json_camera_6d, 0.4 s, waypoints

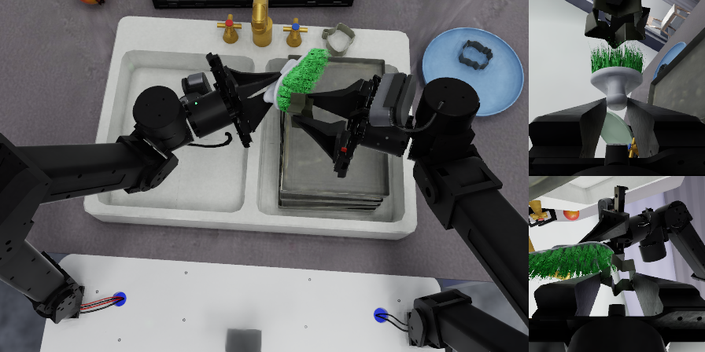R 59 -93 636, -92 -30 25, -39 77 -51, 40. L 19 -141 691, 90 -42 6, 25 64 73, 23. Camera 816, 1 -31 -95
{"right": {"position": [0.059, -0.093, 0.636], "rotation": [0.044, 0.566, 0.823, -0.387, 0.769, -0.508], "gripper": 0.040}, "left": {"position": [0.019, -0.141, 0.691], "rotation": [0.346, 0.643, -0.684, 0.252, 0.638, 0.727], "gripper": 0.023}}

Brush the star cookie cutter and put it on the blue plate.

{"right": {"position": [0.059, -0.092, 0.636], "rotation": [0.045, 0.569, 0.821, -0.386, 0.768, -0.511], "gripper": 0.000}, "left": {"position": [-0.002, -0.098, 0.667], "rotation": [0.431, 0.611, -0.664, 0.240, 0.631, 0.737], "gripper": 0.000}}
